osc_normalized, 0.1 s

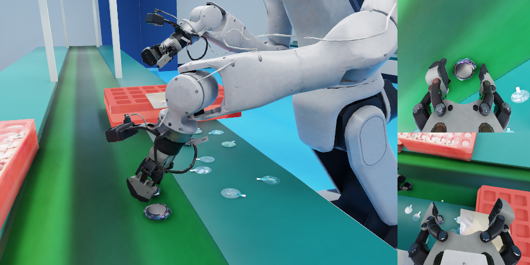R 459 -248 230, 82 12 -56, 16 -99 2, 121. L 550 140 13, 36 -25 -90, -65 -76 -5, 67. Camera 654 769 366, -32 -89 -33, -94 33 0

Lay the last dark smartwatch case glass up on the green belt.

[0.000, 0.000, 0.000, 0.000, 0.000, 0.000, -1.00, 0.002, -0.006, 0.012, -0.003, -0.004, -0.001, -0.13]
